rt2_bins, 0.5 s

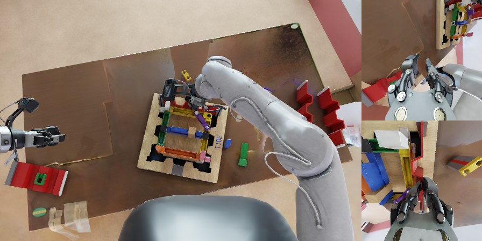R 525 -9 95, 3 26 -97, 99 -15 0, 3. L 363 413 172, 24 -61 -75, -24 -79 56, 16. Camera 190 16 1005, 28 1 -96, 4 -100 0

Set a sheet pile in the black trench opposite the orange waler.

0 128 128 126 128 128 128 221 128 128 128 128 128 128 221
